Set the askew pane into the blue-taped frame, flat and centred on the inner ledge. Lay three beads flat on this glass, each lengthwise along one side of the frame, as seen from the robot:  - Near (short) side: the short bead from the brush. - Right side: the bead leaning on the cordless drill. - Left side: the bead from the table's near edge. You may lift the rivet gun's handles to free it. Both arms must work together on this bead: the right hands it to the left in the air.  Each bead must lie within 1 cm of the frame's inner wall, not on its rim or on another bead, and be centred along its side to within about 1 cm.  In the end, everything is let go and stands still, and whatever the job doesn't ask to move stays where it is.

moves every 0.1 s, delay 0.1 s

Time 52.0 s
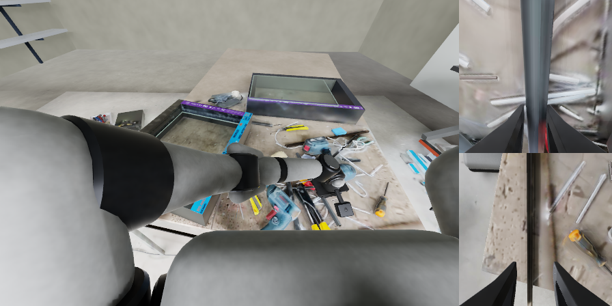C545 R632602293475597498496501600031e607495245 L590645333516598515402518488018e501563298

hold
hold
hold
L499496494498499500490
L499492489496499501490
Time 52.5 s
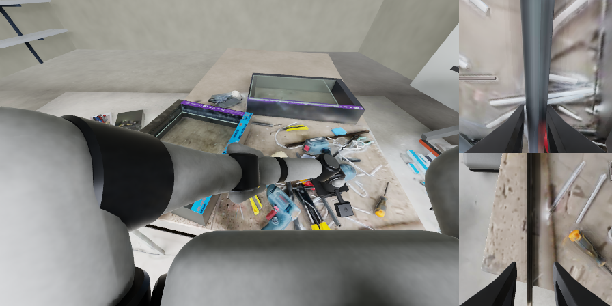C545 R632602293475597498496501600031e607495245 L589644332515598514402517488018e500564298

L502491481496499500490
L504493476
L505494471499500500490
L504494470498499500490
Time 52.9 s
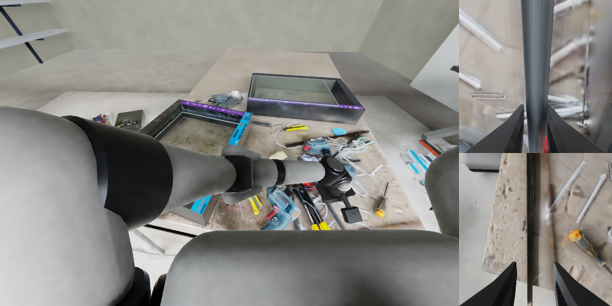C545 R632602293475597498496501600031e607495245 L591642323515598510402516486018e498565298

L506494468
L506495465498500499490
L507495463497500499490
L507494464497499499490
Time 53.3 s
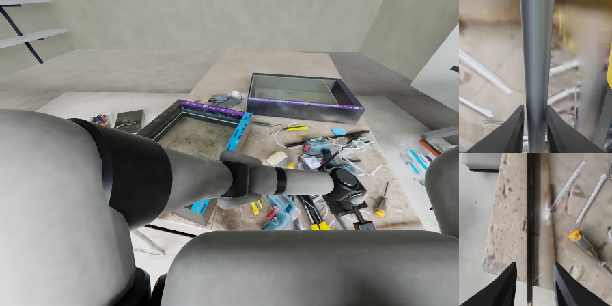C545 R632602293475597498496501600031e607495245 L593640310515599507403516485018e496568297

L507494463
L508493463498500499490
L508493466498500499490
L509492471498500499490e505507492
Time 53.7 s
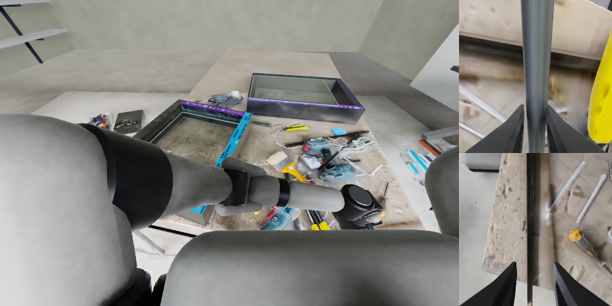C545 R632602293475597498496501600031e607495245 L594639296515599504403516483018e497571295

L508493476
L506496486499500499490
L505496489
L504495489
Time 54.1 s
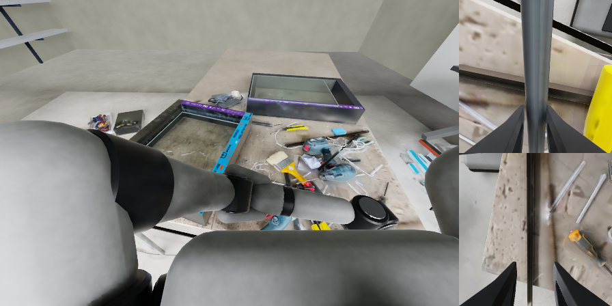C545 R632602293475597498496501600031e607495245 L596638290515599501403515482018e498573293

L504495487
L505494489500500499490
L504495492
L504496492
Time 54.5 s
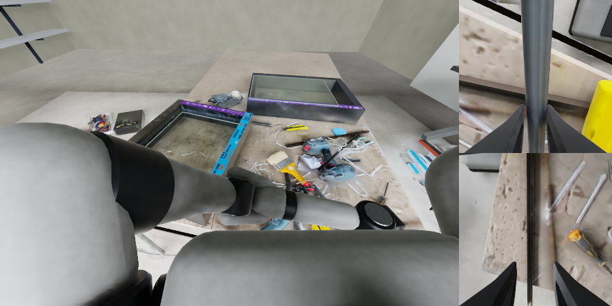C545 R632602293475597498496501600031e607495245 L597637286515599501403515481018e499574292

L504496491
L504495491
L503495495
L503496497
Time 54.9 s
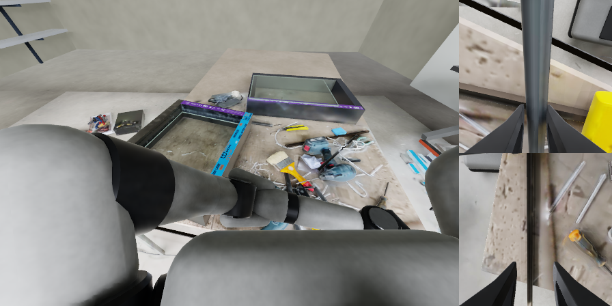C545 R632602293475597498496501600031e607495245 L597637283515599500403515481018e500574291

L503497499
L502497500
L502497500
L501498500
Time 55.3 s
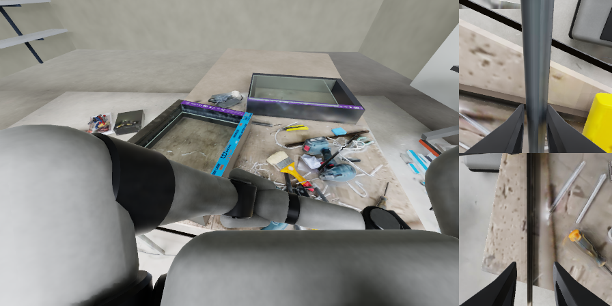C545 R632602293475597498496501600031e607495245 L597637283516599500403515481018e500574291

L501498500
L501498500
L501498500
L501498500
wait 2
L500491499502500500490
L500482498505500500490
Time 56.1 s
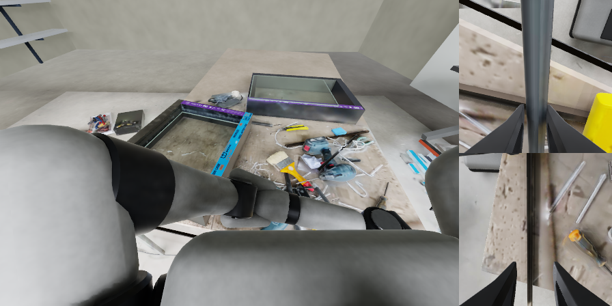C545 R632602293475597498496501600031e607495245 L598636283516599502403516481018e500573292

L493475500507498501490
L487474504507496502490
L473474510505492504490
L461476515504489506490e483471521
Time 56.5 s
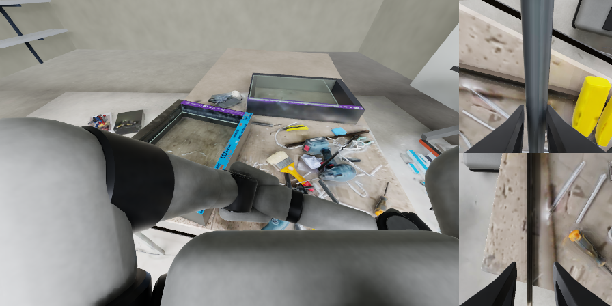C545 R632602293475597498496501600031e607495245 L594624282514598511404517477018e497569295

L452479523502488506490e474465525
L448480529501489506490
L445484532500489505490
L444489533499489505490e457469516
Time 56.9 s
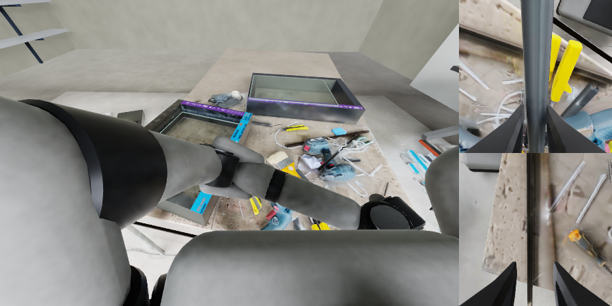C545 R632602293475597498496501600031e607495245 L575616290507599513407511464018e486558303

L444489534498488505490e457464513
L446486536500489504490
L446487533500489504490
L444490530498489504490
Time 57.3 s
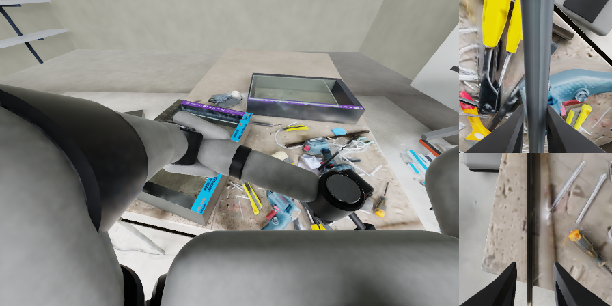C545 R632602293475597498496501600031e607495245 L554612301500599512413506452018e469548306

L442491528498488504490e455464495
L441492527498488505490e456459492
L442492527499489504490
L442493525498489503490
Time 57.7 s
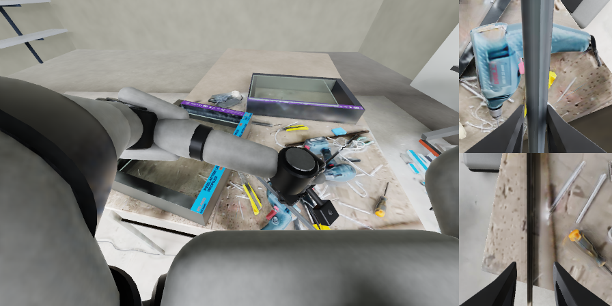C545 R632602293475597498496501600031e607495245 L532609311492599508421499439018e451537303

L440497520497489503490e456473477
L440498519497489503490e460471474
L439497519498489503490
L439499517497489503490
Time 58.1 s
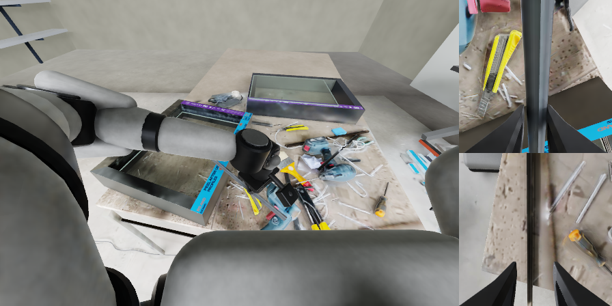C545 R632602293475597498496501600031e607495245 L509609317487599501430491429018e435529294

L440498517497488502490
L441499517497488502490e475478470
L439500517497489503490e480479471
L438498518498489503490
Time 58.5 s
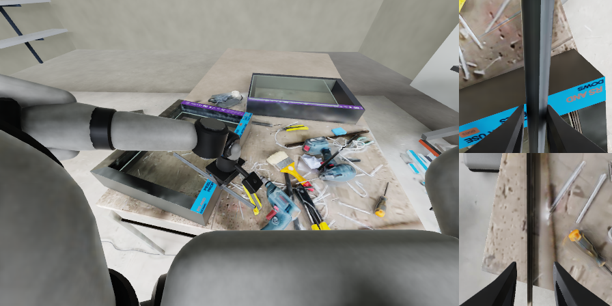C545 R632602293475597498496501600031e607495245 L486610322484598494441485421018e424523283

L439498516498488503490
L439498517498488503490
L441501516497489503490
L442503516496489503490
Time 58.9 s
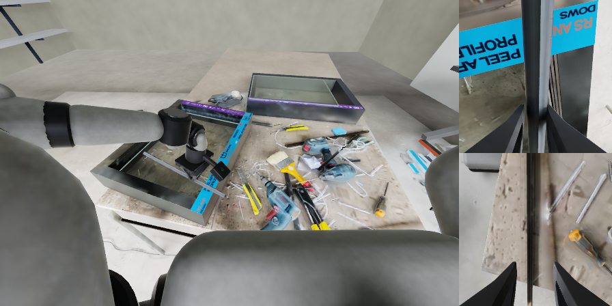C545 R632602293475597498496501600031e607495245 L463610329481597489453481414018e419519275

L451509512494490502490
L460513509492491502490
L473512506493493502490
L482510505495495501490
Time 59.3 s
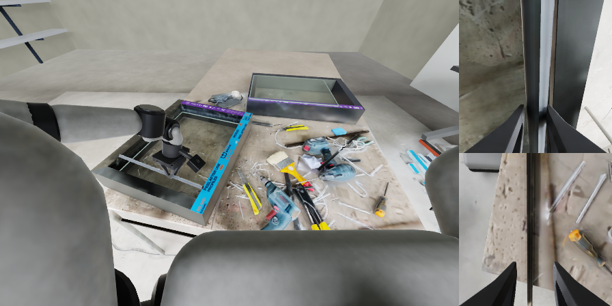C545 R632602293475597498496501600031e607495245 L445615333478595478465472411018e418521274

L494504503497498500490
L498500502
L500497501
L499497501
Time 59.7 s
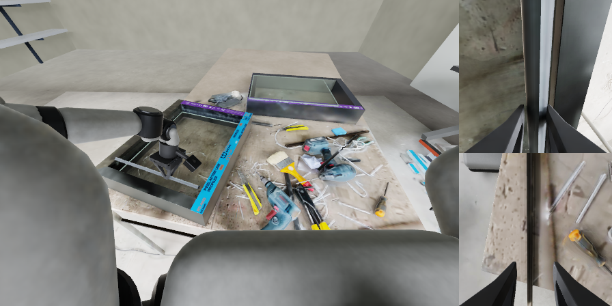C545 R632602293475597498496501600031e607495245 L444616334478595476466470411018e418522275

L499497501
L499498501
hold
hold
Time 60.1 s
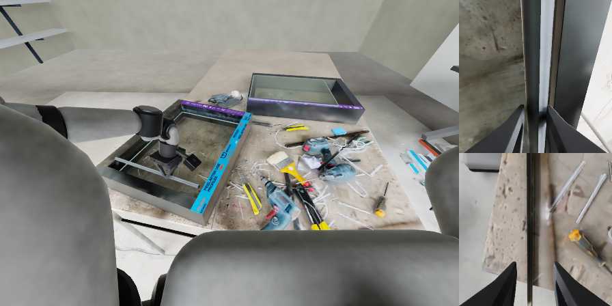C545 R632602293475597498496501600031e607495245 L444616334479595476467470411018e418523275

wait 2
L498513498
L495524497
L497522497
L498519497
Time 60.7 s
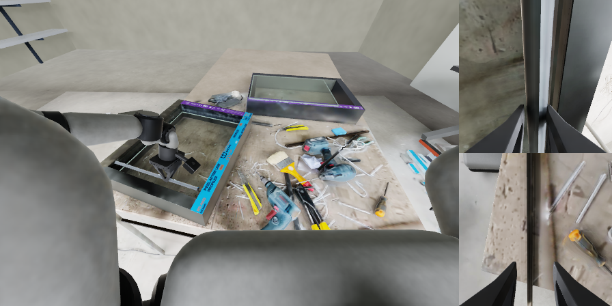C545 R632602293475597498496501600031e607495245 L442622332480594474468468411018e418525276

L498518499
L497517500
L498515498
L499510499
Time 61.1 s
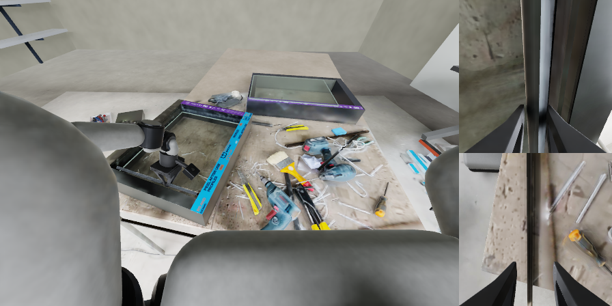C545 R632602293475597498496501600031e607495245 L442628332480594474468469411018e418528277

L499508498
L499508498501500501490
L499508497
L499508497
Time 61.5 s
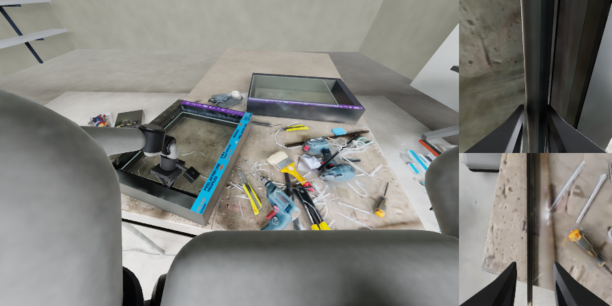C545 R632602293475597498496501600031e607495245 L441630331479594474468468411018e418529277

L498507497
L498506497
L498504498
L498502500
